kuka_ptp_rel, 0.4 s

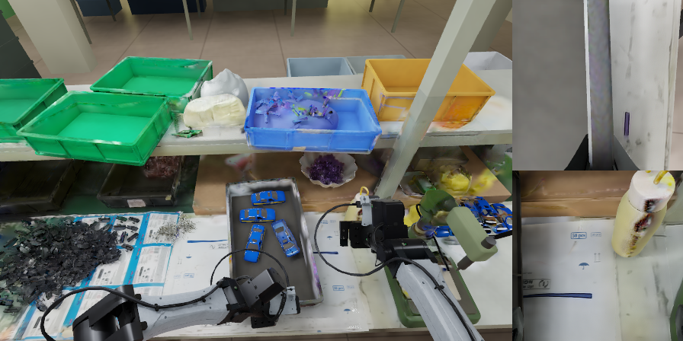R joints 1 67 57 -36 1 1, 337 -309 214, 69 -1 -72, -1 -100 0, 98. L joints -64 101 61 -22 -1 25, 183 -55 61, 22 -41 -88, -98 -7 -21, 10. Camera -80 -21 890, 70 0 -71, -3 -100 -3

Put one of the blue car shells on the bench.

R: GRIP(65.7)
L: PTP_REL {A1 0.23, A2 0.28, A3 -0.01, A4 -0.03, A5 0.48, A6 -0.03}
L: GRIP(68.2)
